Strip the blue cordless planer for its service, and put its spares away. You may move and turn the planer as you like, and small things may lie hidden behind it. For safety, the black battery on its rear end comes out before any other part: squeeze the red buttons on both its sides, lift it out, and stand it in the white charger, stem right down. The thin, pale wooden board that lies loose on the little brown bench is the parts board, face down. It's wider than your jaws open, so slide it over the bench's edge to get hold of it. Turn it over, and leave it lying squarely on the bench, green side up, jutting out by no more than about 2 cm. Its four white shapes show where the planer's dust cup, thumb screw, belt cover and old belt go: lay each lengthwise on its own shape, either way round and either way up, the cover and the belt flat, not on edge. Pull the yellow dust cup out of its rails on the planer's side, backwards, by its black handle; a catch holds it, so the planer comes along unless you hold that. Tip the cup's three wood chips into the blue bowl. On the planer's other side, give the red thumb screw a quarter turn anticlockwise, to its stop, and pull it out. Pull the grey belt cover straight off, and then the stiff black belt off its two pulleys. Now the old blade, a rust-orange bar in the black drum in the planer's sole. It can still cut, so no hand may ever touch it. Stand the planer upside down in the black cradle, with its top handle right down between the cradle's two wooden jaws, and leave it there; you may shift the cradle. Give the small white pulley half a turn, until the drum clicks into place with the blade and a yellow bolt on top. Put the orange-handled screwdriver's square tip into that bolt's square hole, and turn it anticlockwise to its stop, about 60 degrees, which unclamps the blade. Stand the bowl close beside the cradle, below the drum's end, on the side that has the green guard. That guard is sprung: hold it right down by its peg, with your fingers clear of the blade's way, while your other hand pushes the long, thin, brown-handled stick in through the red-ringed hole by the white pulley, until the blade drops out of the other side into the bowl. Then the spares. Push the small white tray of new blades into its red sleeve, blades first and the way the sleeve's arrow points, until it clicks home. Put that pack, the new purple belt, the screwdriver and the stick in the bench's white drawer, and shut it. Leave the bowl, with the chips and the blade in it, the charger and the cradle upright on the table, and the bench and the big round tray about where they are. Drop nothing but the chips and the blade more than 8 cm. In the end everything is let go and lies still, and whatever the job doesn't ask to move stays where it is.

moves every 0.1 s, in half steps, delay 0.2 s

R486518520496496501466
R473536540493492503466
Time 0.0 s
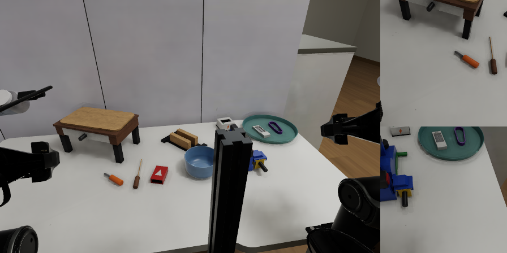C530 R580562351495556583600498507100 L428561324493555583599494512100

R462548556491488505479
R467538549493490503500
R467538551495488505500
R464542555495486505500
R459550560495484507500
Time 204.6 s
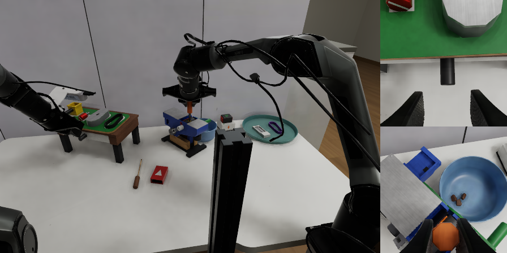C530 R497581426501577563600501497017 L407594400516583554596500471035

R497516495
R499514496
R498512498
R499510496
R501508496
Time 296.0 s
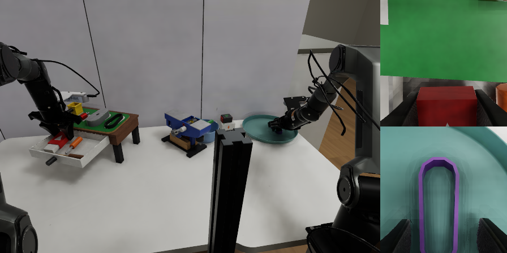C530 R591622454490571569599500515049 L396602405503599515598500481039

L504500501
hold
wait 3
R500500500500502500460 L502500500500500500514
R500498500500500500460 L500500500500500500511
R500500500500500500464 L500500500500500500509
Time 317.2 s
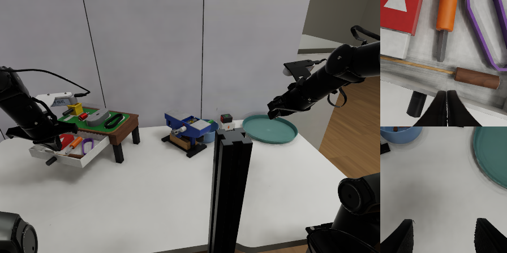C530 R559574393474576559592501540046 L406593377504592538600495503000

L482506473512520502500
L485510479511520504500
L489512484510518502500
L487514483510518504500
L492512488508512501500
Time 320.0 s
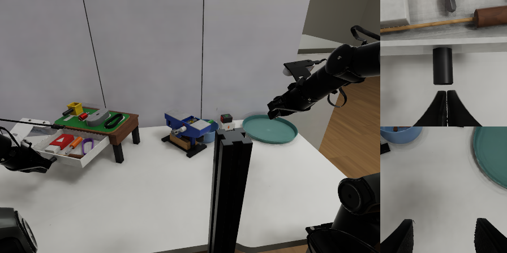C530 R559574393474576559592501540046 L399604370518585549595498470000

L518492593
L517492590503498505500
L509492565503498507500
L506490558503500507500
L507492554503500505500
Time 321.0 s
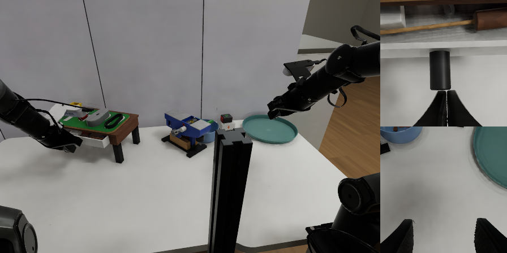C530 R559574393474576559592501540046 L407605394518586548596496471000

L501490529505500505500
L501490527505500505500
L501490529505500505500
L501488531505500505500
L501488531505500505500
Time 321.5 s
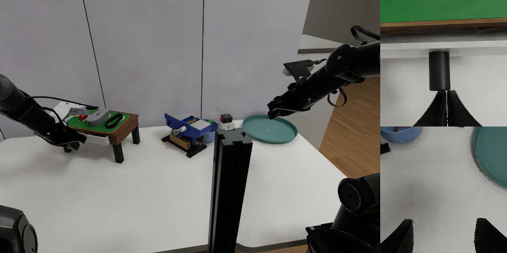C530 R559574393474576559592501540046 L408605398518586548596496471000

L500488524505500505500
L499488520505500505500
L497488518503502507500
L497488516503502507500
L495488515505500505500
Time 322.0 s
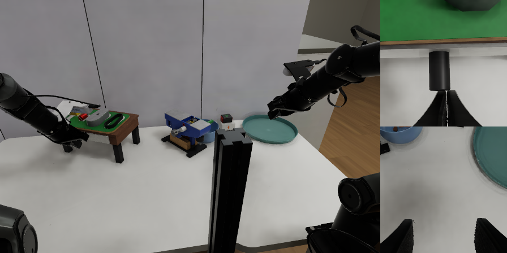C530 R559574393474576559592501540046 L409605400518586548596496471000

L498490512
L496492510
L497492508
L497494506
L499494506
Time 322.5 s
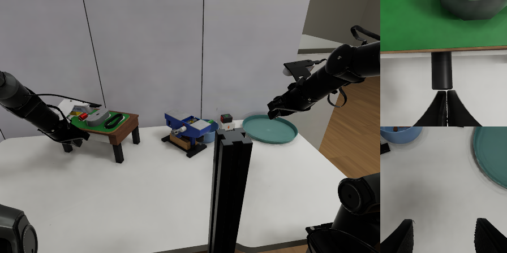C530 R559574393474576559592501540046 L409605401517586549596498471000

L497494506
L497494504
L497496504
L499496504
L499496504
L497496504
L497496504
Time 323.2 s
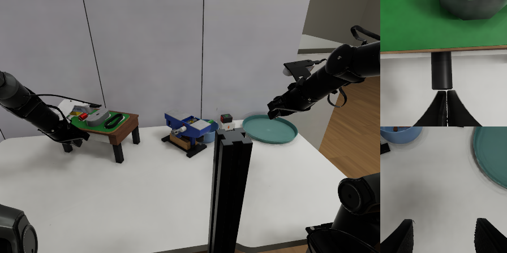C530 R559574393474576559592501540046 L409605401517586549595498470000

L499496504
L499496504
L499496504
L499496504
L498496502
L500496502
L500498502
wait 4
L495486485500500500540
L489476470500500500540
L486468455500500500529
L487478437494502499509
L492496419487504496500
L497502414483506493500
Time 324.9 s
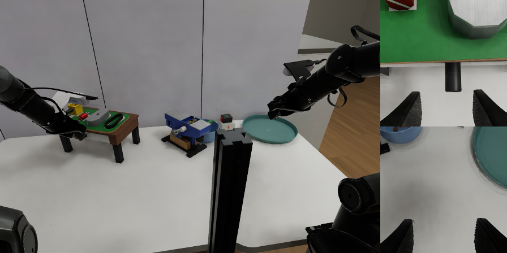C530 R559574393474576559592501540046 L407598402514583555596503472038

L504516428483508493500
L510526443483508493500
L512536455483508493500
L513536460483508493500
L513536462483508493500
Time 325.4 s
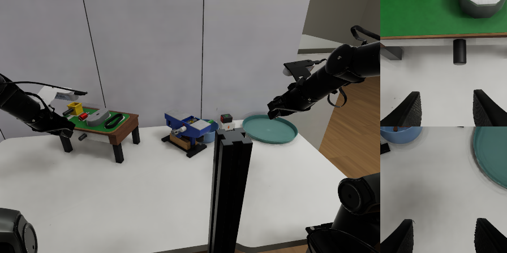C530 R559574393474576559592501540046 L403591395512582556597504474039

L513536462483508493500
L512532468485506493500
L508522479490504496500
L504514489494502499500
L501508496
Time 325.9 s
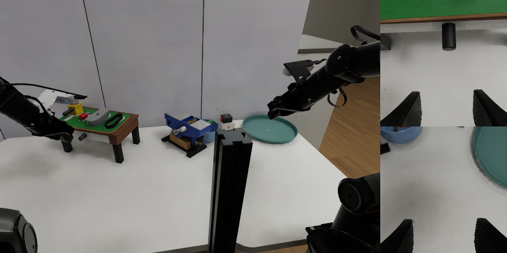C530 R559574393474576559592501540046 L404593392515584552596501471039

L500506498
hold
hold
hold
hold
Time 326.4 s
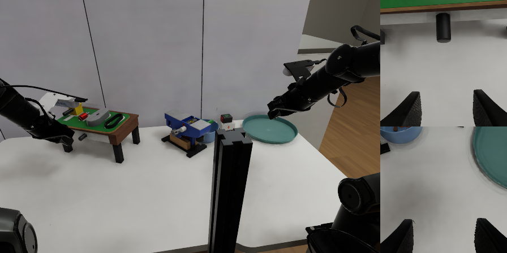C530 R559574393474576559592501540046 L405595390516585550595500470039

hold
hold
hold
hold
hold
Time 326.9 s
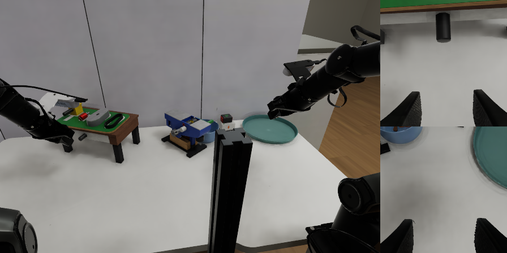C530 R559574393474576559592501540046 L405595390516585550595500470039

hold
hold
hold
hold
hold
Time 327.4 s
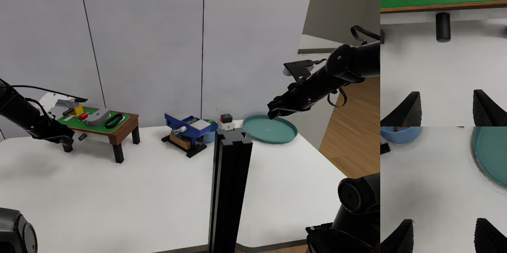C530 R559574393474576559592501540046 L405595390516585550595500470039

done
